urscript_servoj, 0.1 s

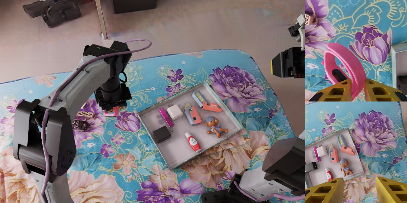R joints -40 85 106 -93 -26 -33, 255 -370 319, 50 15 -85, 0 -99 -17, 36. L joints -28 111 95 -74 0 -38, 323 77 114, 0 1 -100, 16 -99 -1, 12. Camera -81 19 808, 51 -8 -86, -15 -99 0
servoj([-0.6968, 1.4789, 1.8570, -1.6197, -0.4508, -0.5758]) # right
rq_move(158) # right
servoj([-0.4890, 1.9443, 1.6587, -1.2903, -0.0039, -0.6569]) # left
rq_move(222) # left

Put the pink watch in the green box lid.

rq_move(159) # right
servoj([-0.6761, 2.1115, 1.9110, -1.3841, 0.0052, -0.9909]) # left
rq_move(239) # left
